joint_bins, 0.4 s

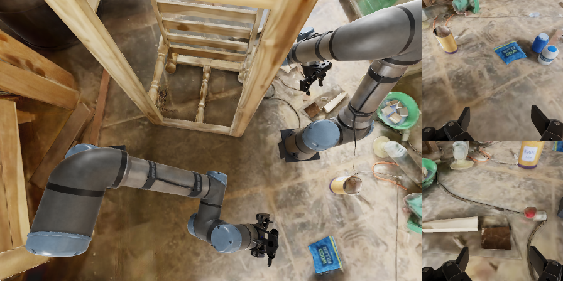R joints -79 -113 -128 -71 76 165, 285 -607 144, -60 -35 -72, -51 86 0, 87. L joints -198 -120 -99 -13 91 -1, -354 -223 326, -18 -59 -79, -96 29 0, 87. Camera -151 -25 1229, 20 -1 -98, -10 -100 -1

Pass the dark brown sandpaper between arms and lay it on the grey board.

128 128 128 129 128 128 255 128 128 128 128 128 128 255
